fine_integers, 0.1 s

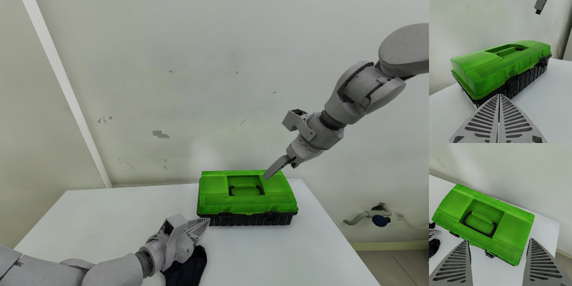R 504 -198 247, 36 19 -91, 46 -89 -1, 118. L 432 55 79, 71 -58 -40, -66 -75 -10, 0. Base. Camera 46 26 626, 86 0 -50, -1 -100 -1
50402,-19798,24653,-28899,-7003,-6180,11805,43205,5471,7911,22130,-9206,15074,0,0,0,0

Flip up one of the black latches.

50392,-19779,24652,-28894,-7004,-6178,11990,43184,5031,7245,21992,-9797,15334,0,1,7,0
